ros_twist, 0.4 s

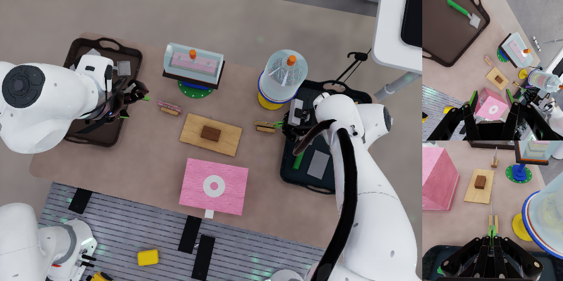R 551 -238 75, 1 65 -76, 100 5 6, 4. L 443 182 314, 29 -20 -93, 66 -66 35, 73. Camera 232 -73 1048, 21 5 -98, 22 -98 0

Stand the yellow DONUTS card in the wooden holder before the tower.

right_twist: {linear: {x: 0.001, y: 0.000, z: -0.016}, angular: {x: 0.00, y: 0.00, z: 0.00}}
right_gripper: {position: 0.000}
left_twist: {linear: {x: 0.003, y: 0.040, z: 0.004}, angular: {x: 0.03, y: 0.03, z: -0.01}}
left_gripper: {position: 0.073}
